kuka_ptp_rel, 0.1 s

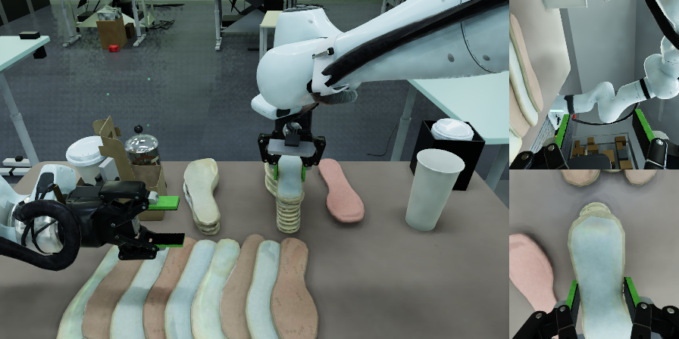R joints 28 26 1 -91 -1 117 -140, 588 -65 93, -1 0 -100, 12 99 0, 56. L joints -39 -15 35 -160 -90 100 63, 334 129 184, 0 -100 0, -4 0 100, 73. Camera -81 16 562, 83 0 -56, -1 -100 0

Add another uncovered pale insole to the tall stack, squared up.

R: PTP_REL {A1 0.05, A2 -0.71, A3 0.06, A4 -0.29, A5 -0.01, A6 -0.43, A7 0.11}
R: GRIP(75.9)
L: GRIP(73.6)
